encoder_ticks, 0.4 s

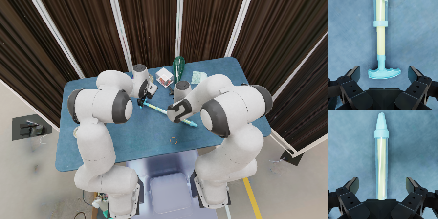R joints -1 5 17 -153 -7 158 100, 399 -130 71, 0 -2 -100, -85 53 -1, 83. L joints -11 22 -5 -125 4 147 58, 536 90 69, -1 1 -100, -84 54 1, 84. Camera -150 7 1146, 49 -3 -87, -10 -99 -2
2035,2103,2245,305,1971,3843,3181,83,1924,2304,1986,627,2097,3716,2708,84

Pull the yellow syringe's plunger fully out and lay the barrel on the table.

2037,2181,2227,325,1930,3893,3210,68,1922,2354,1988,640,2102,3760,2704,68
